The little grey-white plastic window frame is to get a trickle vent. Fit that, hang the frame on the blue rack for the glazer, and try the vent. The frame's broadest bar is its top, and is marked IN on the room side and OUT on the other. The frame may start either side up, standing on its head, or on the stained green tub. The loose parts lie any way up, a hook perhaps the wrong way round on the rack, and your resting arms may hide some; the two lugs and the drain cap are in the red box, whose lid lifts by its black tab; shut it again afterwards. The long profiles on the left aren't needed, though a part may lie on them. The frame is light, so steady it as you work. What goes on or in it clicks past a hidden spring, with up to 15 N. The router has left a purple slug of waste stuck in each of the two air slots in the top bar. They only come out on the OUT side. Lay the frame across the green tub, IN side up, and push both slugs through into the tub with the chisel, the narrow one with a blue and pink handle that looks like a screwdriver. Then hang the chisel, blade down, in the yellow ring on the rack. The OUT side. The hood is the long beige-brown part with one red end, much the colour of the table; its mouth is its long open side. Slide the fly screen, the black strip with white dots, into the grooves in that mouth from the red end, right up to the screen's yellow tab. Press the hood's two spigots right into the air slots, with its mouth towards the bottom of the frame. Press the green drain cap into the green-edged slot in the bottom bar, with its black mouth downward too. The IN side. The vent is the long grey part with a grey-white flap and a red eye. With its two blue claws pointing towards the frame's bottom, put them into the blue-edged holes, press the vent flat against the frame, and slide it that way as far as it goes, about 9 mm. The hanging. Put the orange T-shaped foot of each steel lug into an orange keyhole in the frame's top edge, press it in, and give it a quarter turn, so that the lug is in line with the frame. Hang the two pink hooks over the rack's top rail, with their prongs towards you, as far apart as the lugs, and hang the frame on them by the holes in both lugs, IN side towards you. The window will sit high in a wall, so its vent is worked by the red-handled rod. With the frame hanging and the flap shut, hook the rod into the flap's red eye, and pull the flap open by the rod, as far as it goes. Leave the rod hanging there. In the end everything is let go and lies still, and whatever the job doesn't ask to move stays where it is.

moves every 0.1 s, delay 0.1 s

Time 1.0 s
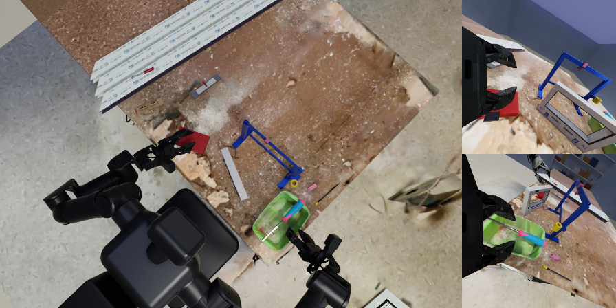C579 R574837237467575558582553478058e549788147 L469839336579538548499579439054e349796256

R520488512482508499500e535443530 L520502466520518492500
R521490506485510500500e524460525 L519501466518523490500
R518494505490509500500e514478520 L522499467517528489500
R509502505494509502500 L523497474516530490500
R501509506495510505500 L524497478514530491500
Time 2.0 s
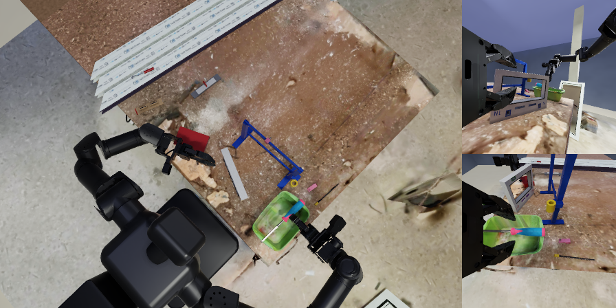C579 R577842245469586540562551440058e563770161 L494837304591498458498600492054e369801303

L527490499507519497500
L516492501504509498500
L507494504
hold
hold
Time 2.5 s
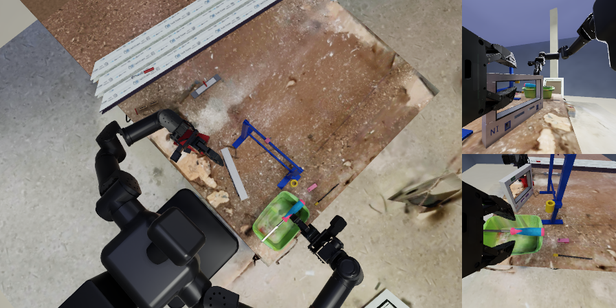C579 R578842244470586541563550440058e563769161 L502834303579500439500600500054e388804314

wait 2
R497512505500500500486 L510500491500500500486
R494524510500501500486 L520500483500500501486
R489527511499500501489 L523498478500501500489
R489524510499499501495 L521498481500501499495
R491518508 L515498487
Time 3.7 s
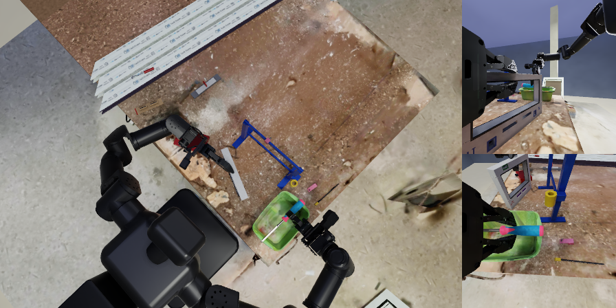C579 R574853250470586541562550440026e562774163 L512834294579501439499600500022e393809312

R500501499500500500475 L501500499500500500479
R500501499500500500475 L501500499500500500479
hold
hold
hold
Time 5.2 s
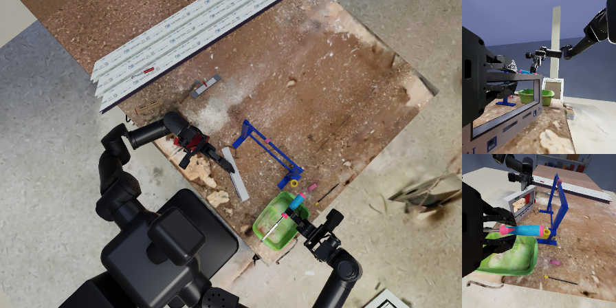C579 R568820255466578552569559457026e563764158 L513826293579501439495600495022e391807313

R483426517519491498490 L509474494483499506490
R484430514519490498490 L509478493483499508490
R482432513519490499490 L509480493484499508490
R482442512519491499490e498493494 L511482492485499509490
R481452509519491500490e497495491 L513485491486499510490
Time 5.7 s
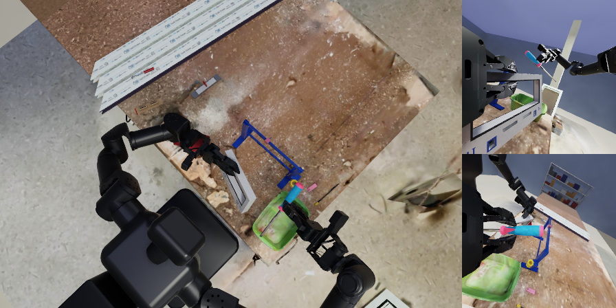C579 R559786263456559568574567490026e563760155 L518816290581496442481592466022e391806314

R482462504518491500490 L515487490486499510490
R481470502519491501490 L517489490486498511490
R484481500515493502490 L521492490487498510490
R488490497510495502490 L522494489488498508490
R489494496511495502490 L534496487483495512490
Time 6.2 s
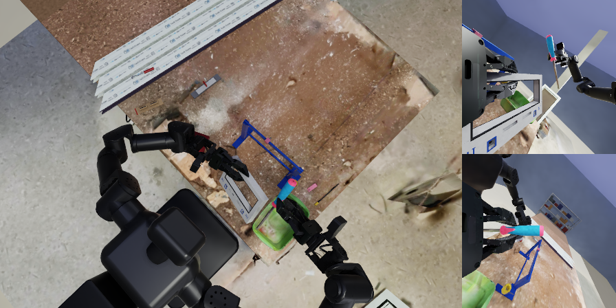C579 R550771265445536575572566522026e560760149 L528813286584499446465575444022e392807314

R488495495513495503490 L544497483478494516490
R489501493511495504490 L544497478480495515490
R491505492510496504490 L541499479484495515490
R493504491511496504490 L543506476486495519490
R494505488510497505490 L546510472488495521490
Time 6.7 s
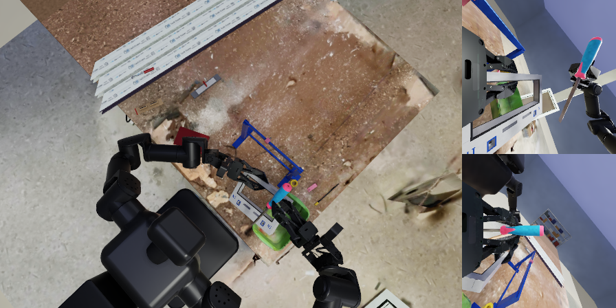C579 R545768263437515576566562543026e555759140 L549819278588512454454538420022e406814309

R496506488509498506490 L549516467492496523490
R498507487508499505490 L550521465494497525490
R501504487508500505490 L541517473496498521490
R502502486508500505490 L532511480498498515490
R505500486507501504490 L522510490499498509490
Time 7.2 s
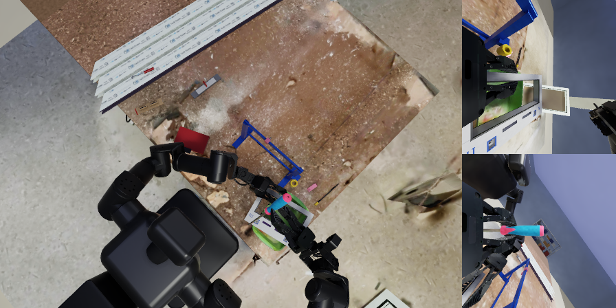C579 R544769257434496575560558556026e551752134 L570832262579543457450506414022e436815302

R507498486506502504490 L516509492499499506490
R517494477509506502490 L510513498500499504490
R525492468511510500490 L507514498500500502490e506494504
R527495467508512496490 L503519500e499496506
R525496469506512494490 L502522505
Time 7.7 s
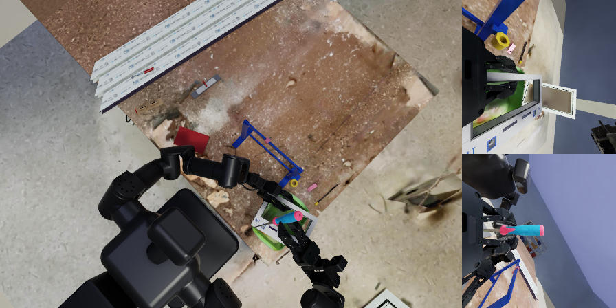C579 R553767245442481579564549559026e546742130 L575839258575550456450500414022e446813299

R524498471504511490490 L501514505
R524503472503511488490 L500505502
R527512468502513483490 L501498502
R530520463501515479490 L502498502e500494508
R530528462498516478490 L502498502e500493510
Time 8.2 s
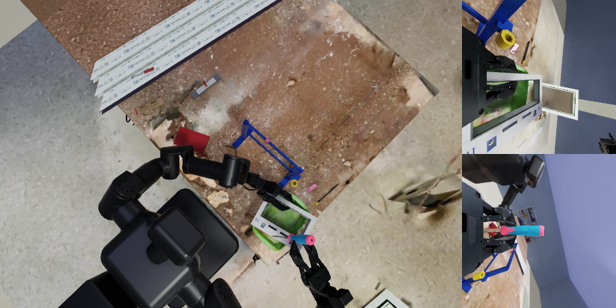C579 R565770230456486589585527546026e539733126 L575844258575550457450500413022e445813300

R528534464495515478490 L502498505
R521528471495511483490 L501498502
R516518478497509487490
R508508489499505493490e501497502
R503502497e502496503 Le500496506
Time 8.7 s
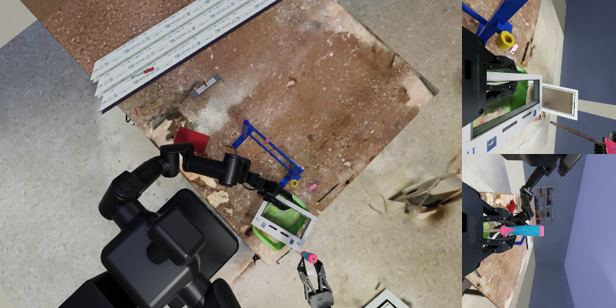C579 R576783215474503596596500526026e536731124 L576844259575550457450500413022e445811302

Le500496505
R501498501
R502497501
R502497501
R501498500
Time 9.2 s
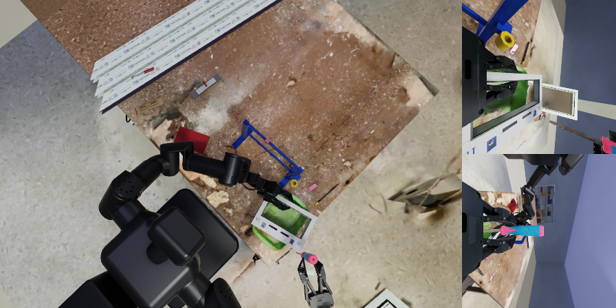C579 R576783215474503597597500526026e537731125 L576844259575550457450500413022e445811303

hold
hold
hold
L498508500
L497516499500499500490
L496520499
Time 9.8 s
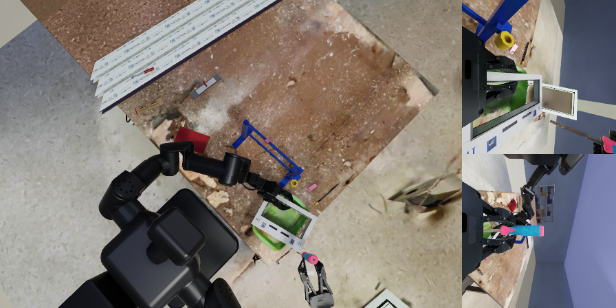C579 R576783215475503597597500525026e537731125 L576845260576550457450501413022e445811303

L496517498
L498511499
L498510499
L498507498e500498504
L498504498e500497504
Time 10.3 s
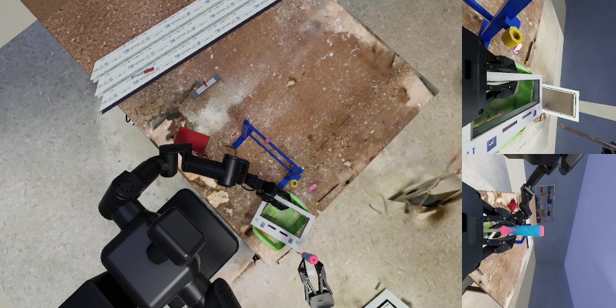C579 R576783215475503597597500526026e537730125 L575851259576550458451500413022e443812302

hold
hold
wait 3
R491508514499503500490
R481517528499506500490
R474521532499505502490
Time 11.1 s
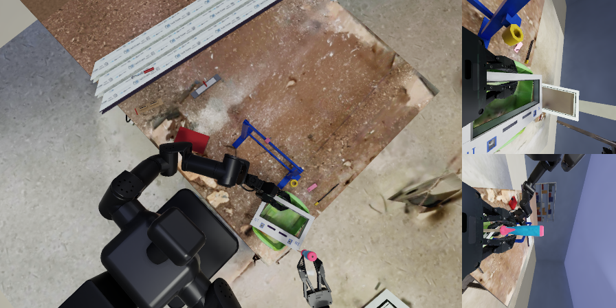C579 R575785219478504598598498522026e537730125 L575851259576550458451500413022e443812303

R475521529499505502490
R483515520500504502490
R489510512
R494510506
R495511504
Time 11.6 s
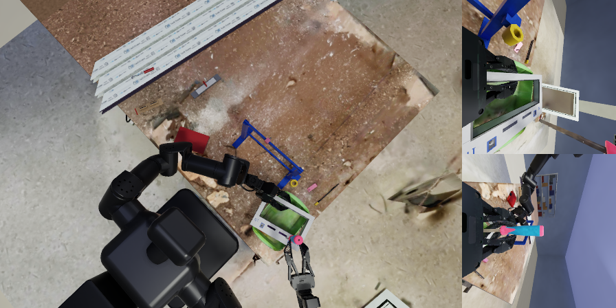C579 R567792229485505599599499515026e539733126 L575851259576550458451500413022e443812303

R498514502
R499517501
R500512500
R500506500
R499502500
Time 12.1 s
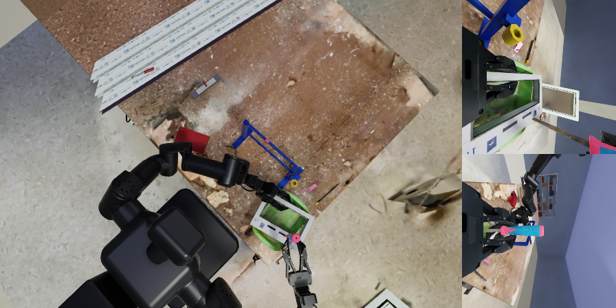C579 R566797230484505599599500516026e541737126 L575851259576550458451500413022e443812303

hold
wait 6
R501505499503501500490
R502511497506500501490
R502514498504500502490
R501511499
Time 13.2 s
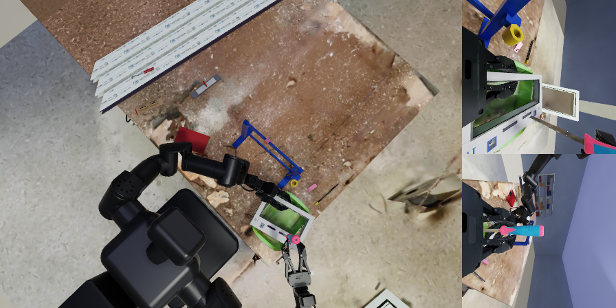C579 R566800230485500599599500515026e543742127 L575851259576550458451500413022e443812303

R501507499
R501507499
R501507500
R501507500
R501504500
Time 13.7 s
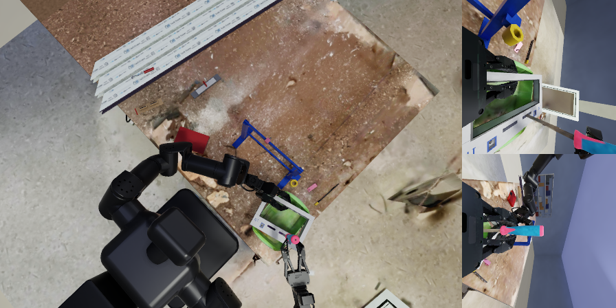C579 R566804229485499599599501515026e544746127 L575851259576550458451500413022e443812303

hold
hold
hold
R501506500
R500511500
R500513500
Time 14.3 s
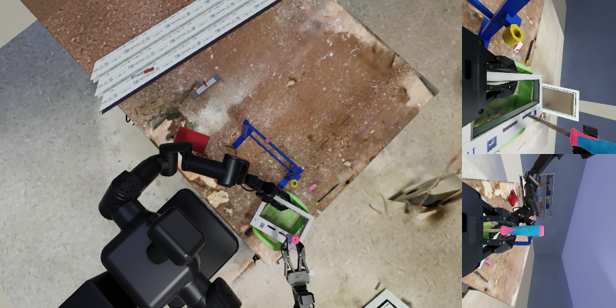C579 R567806229485499599599500515026e545748127 L575851259576550458451500413022e443812303

R500513500
R500514500
R500512500
R500507500
R500502500
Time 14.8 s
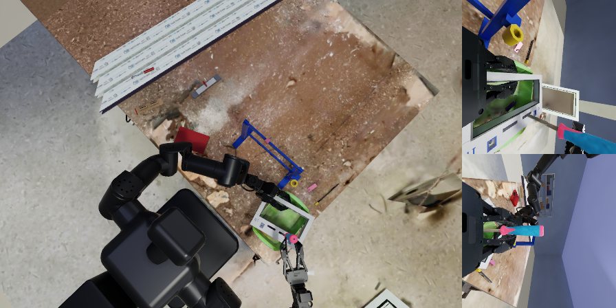C579 R567812230485499599599501515026e546753128 L575851259576550458451500413022e443812303

hold
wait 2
R500488499
R500477499
R500473499
R500474500
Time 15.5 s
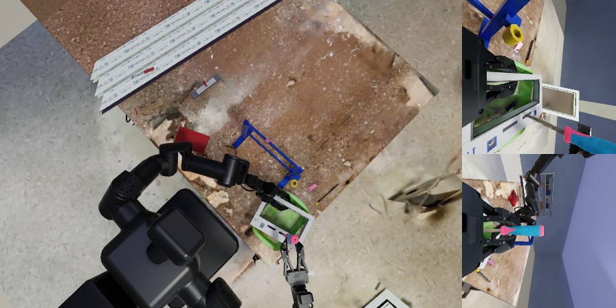C579 R567807229486499599599501514026e545749127 L575851259576550458451500413022e443812303

R499483501
R498490502
R493496505
R489498507
R481499511
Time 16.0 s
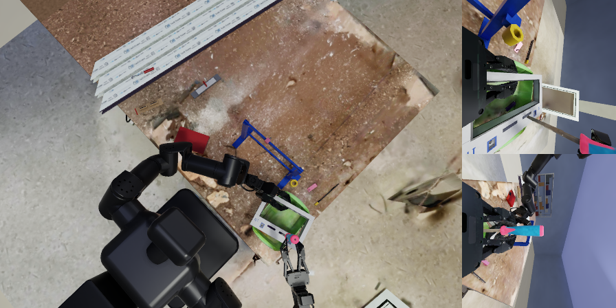C579 R565801230485499599599500515026e543744127 L575851259576550458451500413022e443812303

R476500513
R477501512
R482501509
R489502506
R494503504
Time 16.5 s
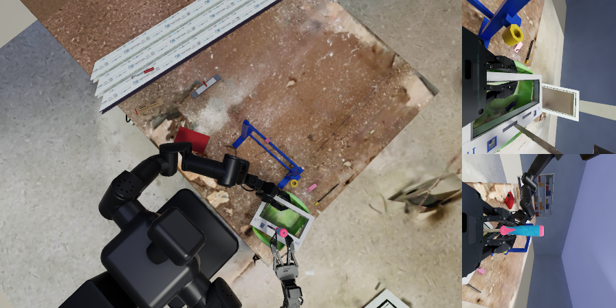C579 R555801236485499599599500515026e543744127 L575851259576550458451500413022e443812303

R497505502
R498506501
R500507500
R500507500
R500504500
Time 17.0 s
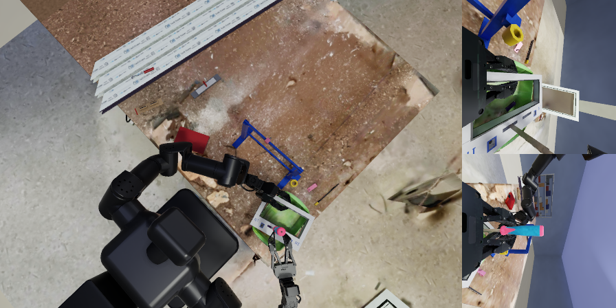C579 R554804236485499599599500515026e544746127 L575851259576550458451500413022e443812303

hold
hold
hold
R500506500
R499511500
R499514500
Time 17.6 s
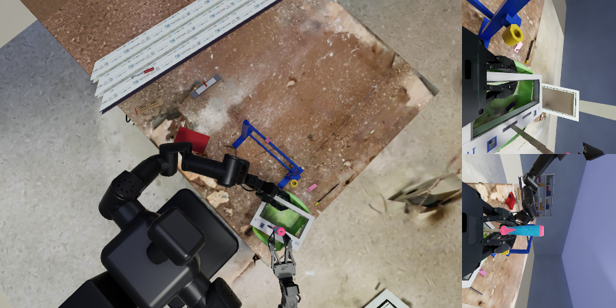C579 R554806236485499599599500515026e544748127 L575851259576550458451500413022e443812303

R500513500
R500514500
R500512500
R500507500
R500502500
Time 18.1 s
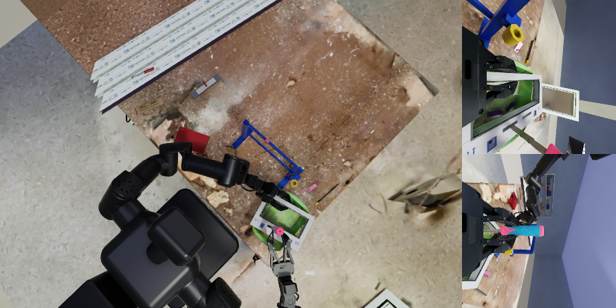C579 R554812236485499599599500515026e545753128 L575851259576550458451500413022e443812303

hold
hold
R500486500 L500500500500500500519
R500472500 L500500500500500500519
R500465500 L501500500499500500516
R500465500501499499490 L501498498499500500507
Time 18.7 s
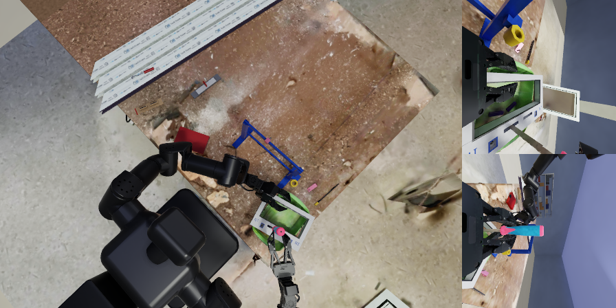C579 R554805236486499599599501515026e544748127 L575852260575550458451500413035e442812304

R500472502 L489489505
R501479503 L476481511e478495520
R503484507500502499490 L462474524500497498500e461497525
R505486511500503499490 L453470530500494498500
R508489518500505500490 L449469530499492498500
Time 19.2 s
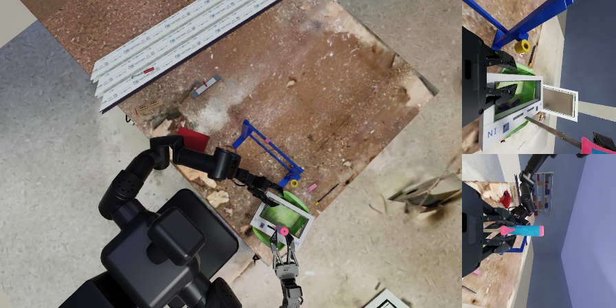C579 R555794238487498599599501513026e542739126 L563844266577550460454500411038e432810310

R511491523500506500490 L449471530499491498500
R517488538501510499490 L447476531499490496500
R524484552501514499490 L446480533499488494500
R525479561502515499490 L445486532498487494500e423493490
R526477565502516499490 L445488531498486494500e423486485
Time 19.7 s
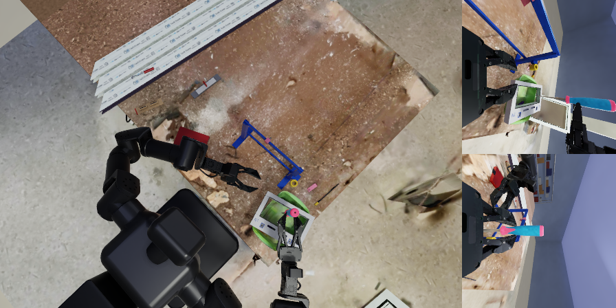C579 R566791256508501600600500492026e544744128 L537830284587543475472502404038e400807315

R523476562503514499490 L457493524497489496500
R520475558503512499490 L468498515497493498500
R514481541503509500490 L484500507499496499500
R507483527503505499490 L493502500
R505493515501503499490
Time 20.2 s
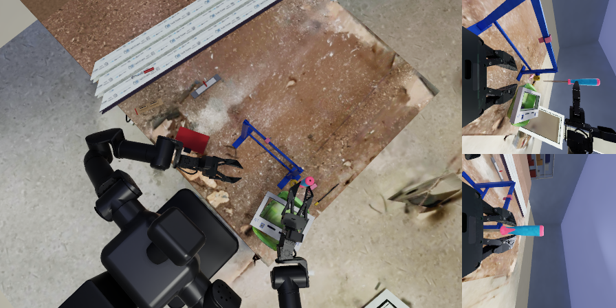C579 R578784281532500595595500468026e552763136 L521827293592537487486500401038e377800311

R503495510
R503500506500501500490
R502503504e499512503
R501508503e498514502
R500518500
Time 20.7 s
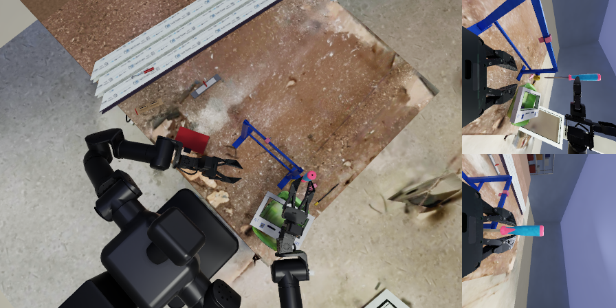C579 R579784285534499594594500466026e554768140 L521827293592537487486500401038e377800311

R499514500
R499504500
hold
hold
R500506500500501499490
R500512500
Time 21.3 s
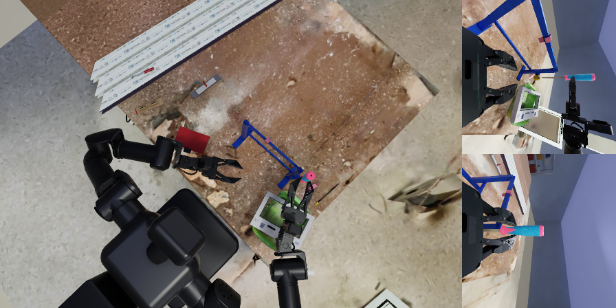C579 R579788285535499594594500465026e553771140 L521827293592537487486500401038e377800311

R500515500
R500512500
R500511500
R499511500
R500508500
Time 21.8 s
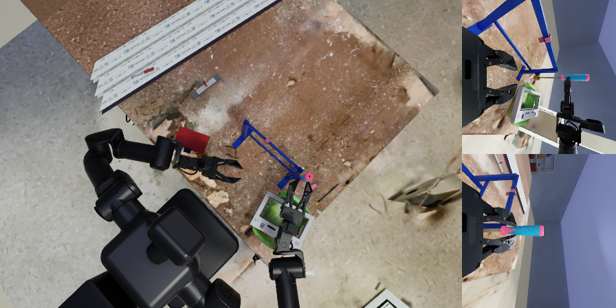C579 R579794285535499593593499465026e553774141 L521827293592537487486500401038e377800311

R500502500
hold
hold
R500513500
R500527500
R500540500
